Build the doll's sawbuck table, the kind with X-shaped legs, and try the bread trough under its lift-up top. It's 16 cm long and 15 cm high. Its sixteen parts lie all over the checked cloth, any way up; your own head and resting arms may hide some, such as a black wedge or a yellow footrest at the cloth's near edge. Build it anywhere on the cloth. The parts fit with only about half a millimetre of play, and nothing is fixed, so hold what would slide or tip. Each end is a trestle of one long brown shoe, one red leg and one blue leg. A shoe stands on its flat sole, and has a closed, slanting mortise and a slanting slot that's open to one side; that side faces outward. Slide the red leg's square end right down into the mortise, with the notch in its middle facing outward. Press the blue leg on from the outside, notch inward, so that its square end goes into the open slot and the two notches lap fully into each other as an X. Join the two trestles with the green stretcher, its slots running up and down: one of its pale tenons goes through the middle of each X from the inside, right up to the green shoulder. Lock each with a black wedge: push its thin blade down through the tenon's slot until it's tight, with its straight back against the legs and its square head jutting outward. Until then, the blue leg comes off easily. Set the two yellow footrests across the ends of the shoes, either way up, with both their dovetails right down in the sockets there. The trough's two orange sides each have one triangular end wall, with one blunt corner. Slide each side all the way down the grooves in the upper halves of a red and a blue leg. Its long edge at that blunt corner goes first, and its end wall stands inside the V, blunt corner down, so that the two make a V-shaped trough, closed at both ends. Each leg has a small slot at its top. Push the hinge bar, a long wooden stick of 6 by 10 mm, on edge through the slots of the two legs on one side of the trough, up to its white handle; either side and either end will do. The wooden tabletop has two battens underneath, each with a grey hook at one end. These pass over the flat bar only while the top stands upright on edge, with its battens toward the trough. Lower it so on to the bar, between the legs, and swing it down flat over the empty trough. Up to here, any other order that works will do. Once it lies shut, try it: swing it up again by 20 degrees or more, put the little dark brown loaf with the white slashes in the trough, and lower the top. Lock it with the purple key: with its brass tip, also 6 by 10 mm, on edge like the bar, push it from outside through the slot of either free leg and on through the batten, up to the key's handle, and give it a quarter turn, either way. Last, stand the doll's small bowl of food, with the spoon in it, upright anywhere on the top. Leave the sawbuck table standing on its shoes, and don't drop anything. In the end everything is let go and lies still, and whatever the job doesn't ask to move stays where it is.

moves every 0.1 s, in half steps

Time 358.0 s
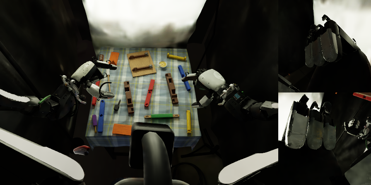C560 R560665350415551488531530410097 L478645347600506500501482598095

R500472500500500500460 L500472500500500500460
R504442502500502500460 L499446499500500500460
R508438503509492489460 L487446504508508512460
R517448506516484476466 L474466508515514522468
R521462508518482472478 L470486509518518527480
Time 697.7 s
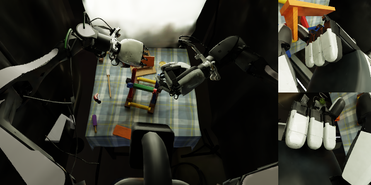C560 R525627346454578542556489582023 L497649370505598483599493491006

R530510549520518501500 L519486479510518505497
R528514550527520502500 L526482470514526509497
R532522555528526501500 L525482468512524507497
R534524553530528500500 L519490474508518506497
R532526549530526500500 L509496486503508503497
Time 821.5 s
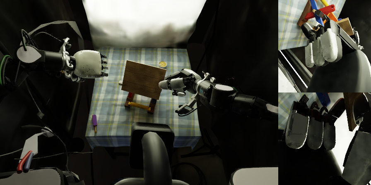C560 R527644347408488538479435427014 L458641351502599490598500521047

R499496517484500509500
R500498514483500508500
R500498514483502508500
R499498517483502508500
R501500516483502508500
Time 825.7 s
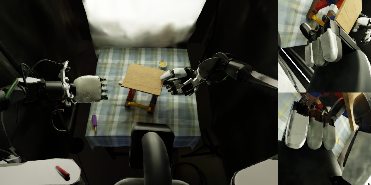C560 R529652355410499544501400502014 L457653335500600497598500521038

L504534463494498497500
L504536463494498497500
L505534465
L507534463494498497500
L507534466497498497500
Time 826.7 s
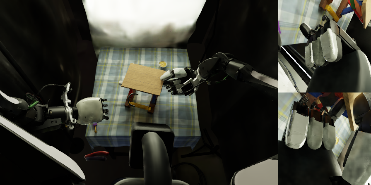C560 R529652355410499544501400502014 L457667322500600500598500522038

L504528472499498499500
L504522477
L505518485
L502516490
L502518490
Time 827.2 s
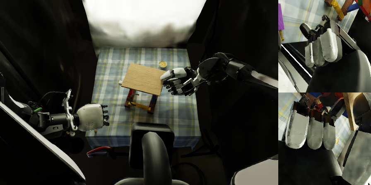C560 R529652355410499544501400502014 L457672319500600499598500522038

L502518490
L500518492
L499516493
L499512496500500500500
L500506497
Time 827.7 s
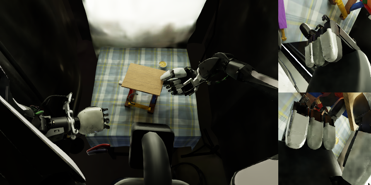C560 R529652355410499544501400502014 L458675317500600499598500522038

hold
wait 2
L499514501
L500526503
L501526501
L501524499
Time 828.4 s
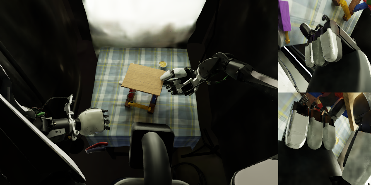C560 R529652355410499544501400502014 L457679317500600499598500522038

L501520501
L501518501
L501514501501500499500
L500514500
L500516500
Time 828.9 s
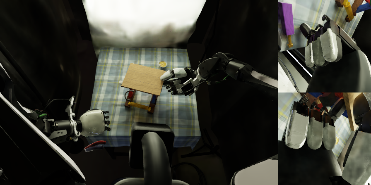C560 R529652355410499544501400502014 L457683317501600500598499522038

L500512500
L500506500
hold
hold
hold
L500506500500500500464
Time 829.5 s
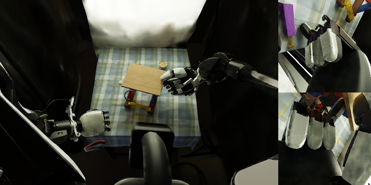C560 R529652355410499544501400502014 L457684317501600500598499522031

L500510500500500500464
L501506499500500500478
L501502499500500500489
L501502499500500500489
L500502497499500501489
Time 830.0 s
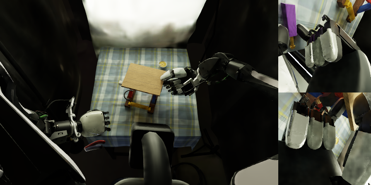C560 R529652355410499544501400502014 L457684318501600500598499522014

hold
hold
R500500500500500500513 L500476497500500503490
R500500500500500500513 L500450494503500506490
R500500500500500500509 L508430506510504507490
R500500500500500500507 L518420516517508509490
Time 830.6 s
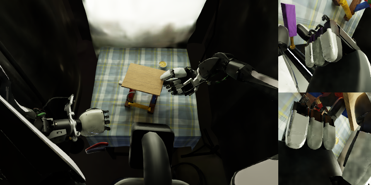C560 R529652355410499544501400502019 L458677317496600502598503521014

R500502500500500500505 L519426520517508509490
R500500500500500500505 L529432525521514511490
R500500500500500500505 L537436531526518514490
L530454524521514511490
R520500489 L532456525522514512490
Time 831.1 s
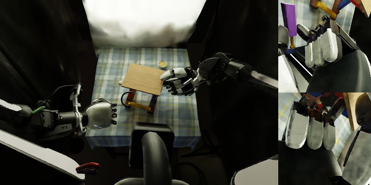C560 R529652354410499544502400502020 L465663323489597520599509511014

R542498477501498499500 L536452529528518515490
R537500481 L529462522521512508490
R543488490512494492500 L530466521521512511490
R547476492522484488500 L536462527526514516490
R545466496527480488500 L550452533533516515490
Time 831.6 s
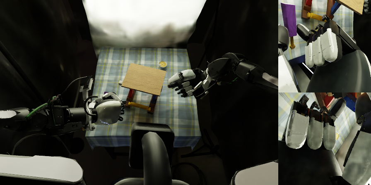C560 R538650350406501535496400492020 L473654331481589542598520502014

R544462503529480487500 L549456528533516518490
R537464504529480487500 L546462526530514521490
R531462504527480488500 L549462526530516521490
R524460505527478488500 L549464526530514521490
R521460508529478487500 L547466524529512522490
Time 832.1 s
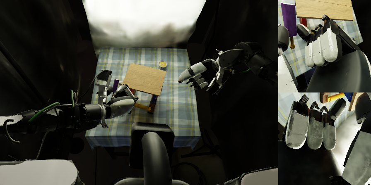C560 R547643351402508517487407467020 L482644339471569566592539500014

R511458509529478487500 L549466523530512524490
R504458507527476488500 L552464523533512524490
R497458508527476488500 L550464527535510525490
R497458511527476488500 L550466530533508524490
R491458511530476488500 L551466529532506522490
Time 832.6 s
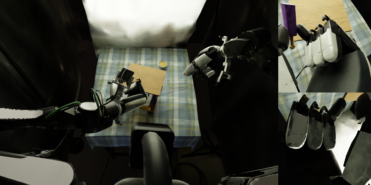C560 R550635353402519500484419443020 L492636346463541583582557508014

R487458512530476488500 L553464530533504524490
R484460509529476487500 L554462529535502522490
R484460509527476488500 L557462529535500519490
R481462509529474487500 L560460532535496517490
R480464511529474487500 L561460533536492515490
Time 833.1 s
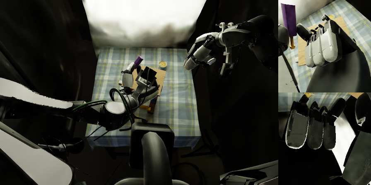C560 R548627356407533486489437423020 L502627354455507589569566529014

R477464511529476487500 L563460532534488512490
R477464511529476487500 L563462532531488509490
R477464511529474487500 L552470523523492504490
R474464510529474487500 L536480515516494502490
R474464510530476485500 L520490506507498502490
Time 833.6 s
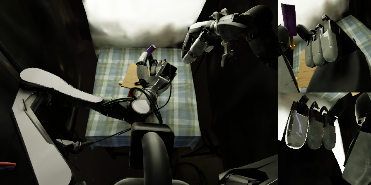C560 R545620359416549478499457410020 L513620360448487584561563548014

R473466509530476485500 L508496503
R473466509529474487500
R473466509529474487500
R470468509529476487500
R467468509529474487500
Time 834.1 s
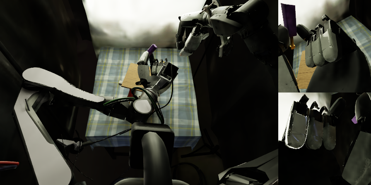C560 R541614361427564475513477404020 L513620360448487584561563548014

R464470506529474487500
R463470507529476487500
R460476504529474484500
R457478504529474484500
R452482501527474485500
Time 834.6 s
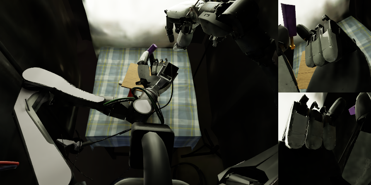C560 R533607364443580479533499406020 L513619360448486584561562548014

R450484500527474485500
R465490497517484492500
R468494498513486493500
R470494500514486492500
R470494500514486492500
